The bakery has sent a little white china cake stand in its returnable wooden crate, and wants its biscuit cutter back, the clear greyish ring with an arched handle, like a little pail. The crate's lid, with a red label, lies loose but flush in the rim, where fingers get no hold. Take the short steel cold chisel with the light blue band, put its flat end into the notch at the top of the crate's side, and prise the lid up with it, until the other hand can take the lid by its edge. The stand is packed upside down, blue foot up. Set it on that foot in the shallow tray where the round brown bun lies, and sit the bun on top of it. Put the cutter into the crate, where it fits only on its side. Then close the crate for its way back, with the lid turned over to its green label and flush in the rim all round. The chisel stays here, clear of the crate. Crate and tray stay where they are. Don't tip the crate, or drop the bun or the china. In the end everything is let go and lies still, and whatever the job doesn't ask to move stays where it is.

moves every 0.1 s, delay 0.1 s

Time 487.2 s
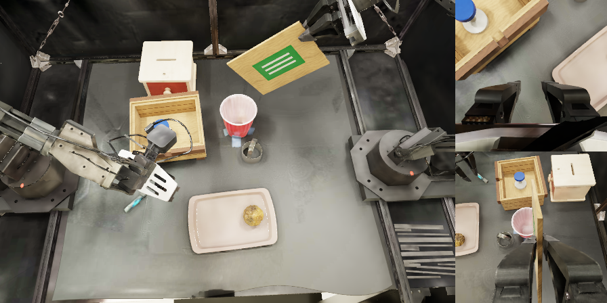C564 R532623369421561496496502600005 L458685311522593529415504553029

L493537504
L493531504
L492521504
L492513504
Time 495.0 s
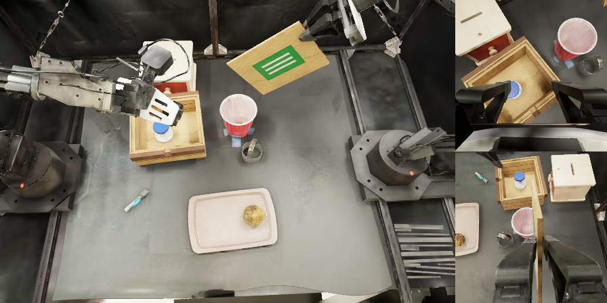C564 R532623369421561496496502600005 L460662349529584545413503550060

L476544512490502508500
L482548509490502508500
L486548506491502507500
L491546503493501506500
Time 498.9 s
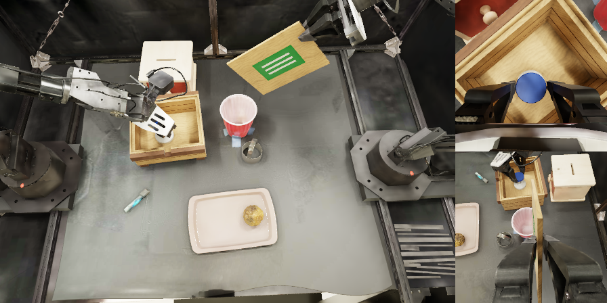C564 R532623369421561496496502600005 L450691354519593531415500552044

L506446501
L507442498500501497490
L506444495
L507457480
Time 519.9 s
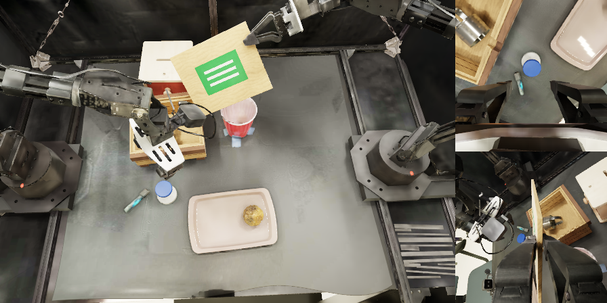C564 R502627369409538483511560579005 L457672313497600491440505580056

R461507497479506503495 L493524483504521499505
R462509497480507502495 L493529489504521499500
R464510496480507501495 L494535498504521499500
R465511496480507501495 L494540503504521499500
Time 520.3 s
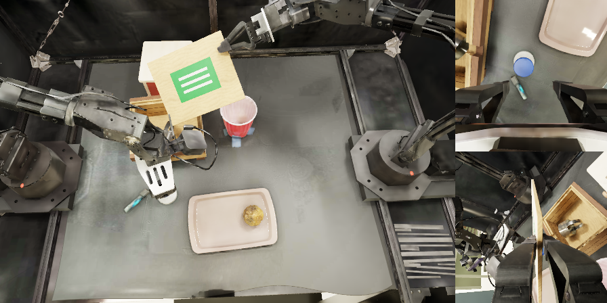C564 R489633368408534482517579559005 L456677307501600496462504592062

R467512496481507501495 L494531503503514501500
R469513497481508500495 L494521501502507502500
R472515496481509499495 L494513499501503503500
R474516495481509499495 L494511499501502503500
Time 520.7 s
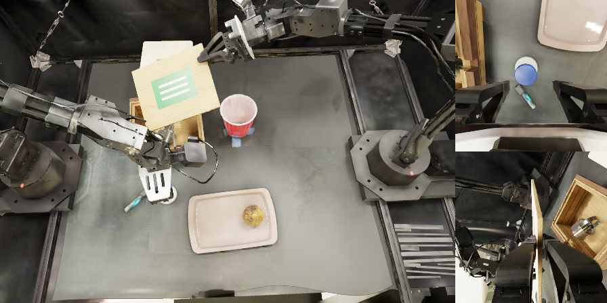C564 R478641367407532484525591534005 L456683308503600499475502597062

R477517494482509498495 L494511500501502503500
R480518495482509498495 L494511500501502503500
R485520496486507497495 L495508500
R489520497491505497495 L497505500
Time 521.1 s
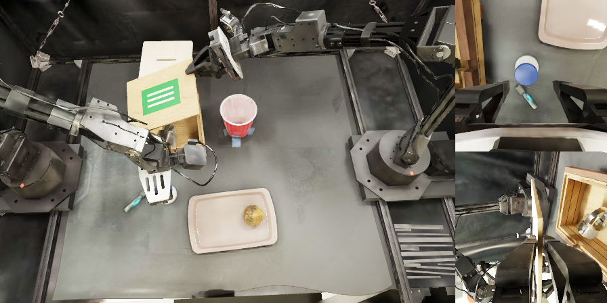C564 R471652366407534488533594508005 L455685308501600499476501597062

R493514498495502498495 L499502500
R496511496497500498495
R497509497499499498495
R498507496500499499495
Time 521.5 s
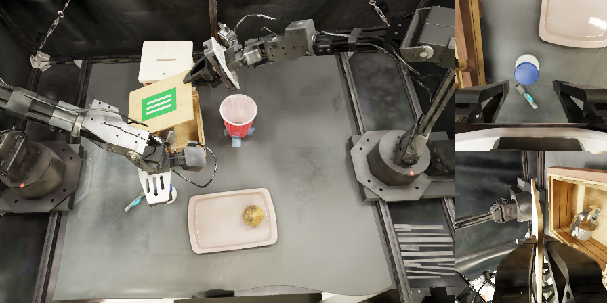C564 R469660367408538489538592499005 L455686308501600499477501597062

R498504496501498499495
R498502495
R498499495
R498497495501498501495
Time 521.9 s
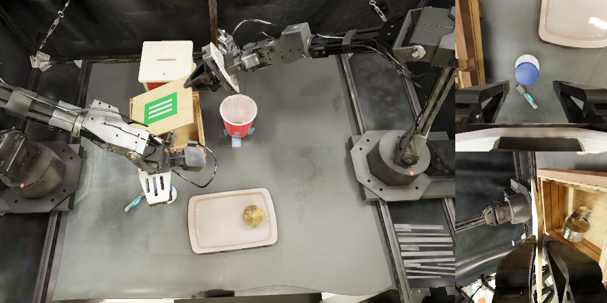C564 R469665367409540489541591497005 L455686308501600499477501597062

R498498495501498500495
R498499495
R498499496501498500495
R498496495
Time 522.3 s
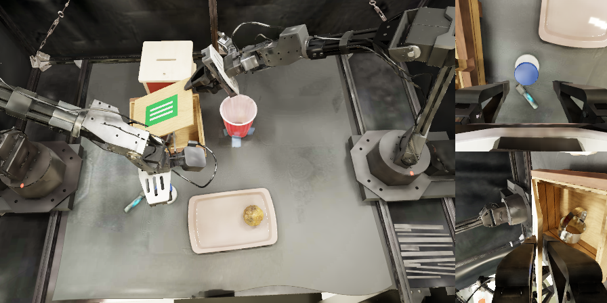C564 R468668367410542489542590496005 L455686308501600499477501597062

R498493495502498501495
R498491496502498502495
R498491496502498502495
R498490496502498502495
R498490496502498502495
R498490496502498502495
R499491496
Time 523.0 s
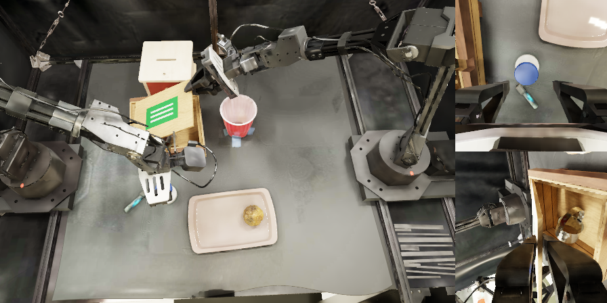C564 R468669367410542488543590496005 L455686308501600499477501597062

R500492498
R500493500
R500495500
R500498500
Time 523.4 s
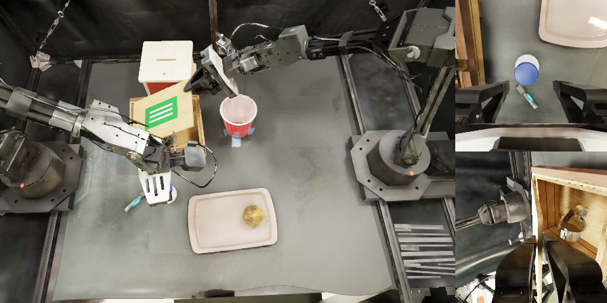C564 R468667366410541488542591497005 L455686308501600499477501597062

hold
hold
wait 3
R498501501 L499504503
R497503502 L499509506
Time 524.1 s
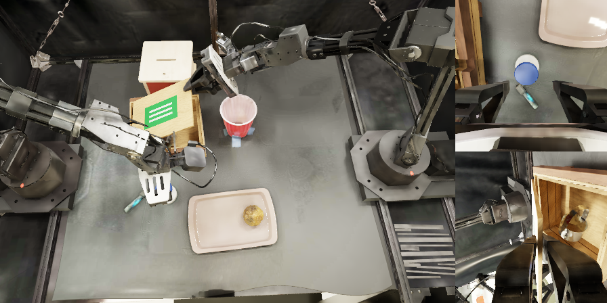C564 R468667366410541488542591498005 L455687308501600499477501597062

R497505502 L500511508
R498509502 L500512509
R499511501 L499512507
R500514501 L500512504
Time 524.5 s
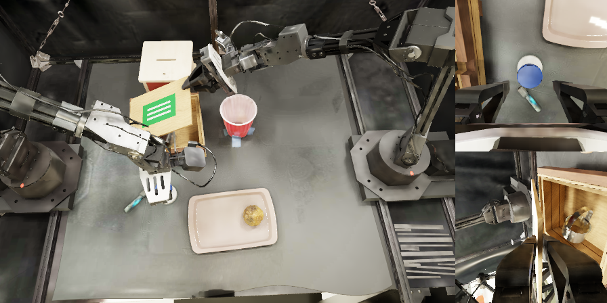C564 R467665366409540488540592498005 L454690310501600499477501597062

R500512501 L501512503
R500512501 L500512502
R501513501499500497495 L500512502
R501513501499500497495 L500511503
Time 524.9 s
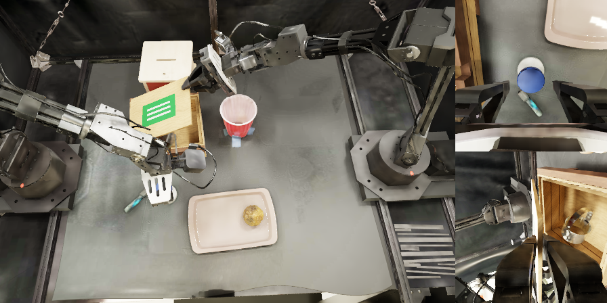C564 R467666366409540488540592499005 L454694310501600499477501597062

R501512501498500497495 L500507503
R501511502498501498495 L500507502
R500510504 L500508502
R500510503499502498495 L501507502
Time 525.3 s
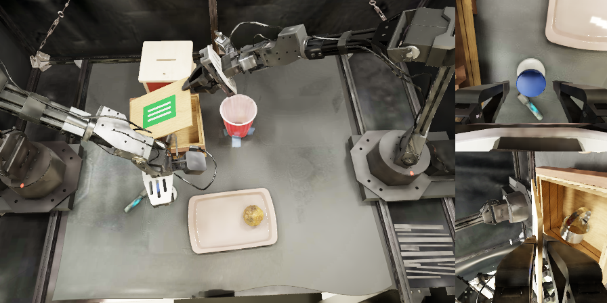C564 R467666366409540488541591499005 L454696310501600499477501597062

R501511503499502498495 L500504502
R501511503499502498495 L500503502
R501511503 L500502502
R501510502 L500502502
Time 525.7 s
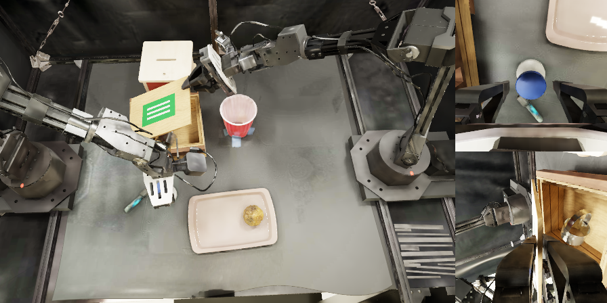C564 R467666367409540489540592498005 L454698310501600499478501597062

R502512501500500497495 L500501502
R502514501501499496495 L499501502
R503513501502499496495 L500500502
R502512501503498497495
